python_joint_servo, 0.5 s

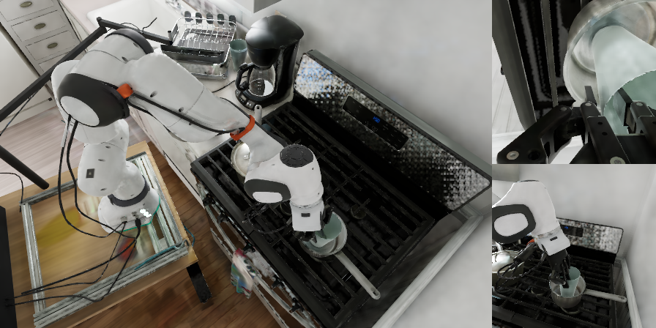R joints -25 11 -20 -126 -8 157 44, 449 -453 156, 17 -31 -94, 98 18 12, 26. Camera 132 -601 976, 26 48 -84, 88 -47 0
arm.servo_j([-0.432, 0.187, -0.347, -2.199, -0.131, 2.735, 0.769])
arm.gripper.move(0.026)

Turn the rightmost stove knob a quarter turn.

arm.servo_j([-0.420, 0.078, -0.357, -2.219, -0.163, 2.654, 0.786])
arm.gripper.move(0.034)
